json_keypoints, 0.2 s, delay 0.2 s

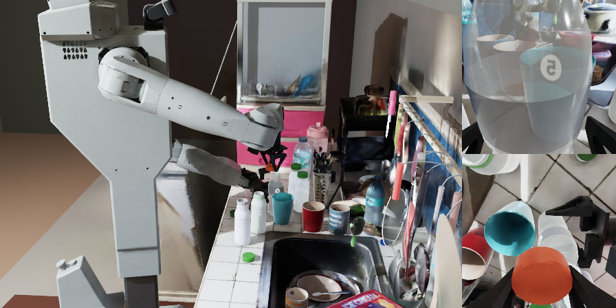R 528 91 223, 1 2 -100, -37 93 1, 44. L 554 129 69, 42 -91 -5, -91 -42 0, 87. Camera 120 -1744 960, 12 93 -34, 99 -13 0
{"right": {"points": [526.4, 88.8, 342.7, 539.4, 60.9, 222.4, 516.1, 120.3, 223.0]}, "left": {"points": [503.1, 237.3, 75.1, 505.2, 106.1, 69.4, 601.9, 151.0, 69.6]}}

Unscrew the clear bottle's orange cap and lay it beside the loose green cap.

{"right": {"points": [474.3, -28.3, 338.7, 479.0, -52.9, 218.5, 469.9, -2.5, 218.8]}, "left": {"points": [484.7, 280.1, 93.0, 486.2, 148.6, 87.4, 584.3, 194.2, 87.8]}}
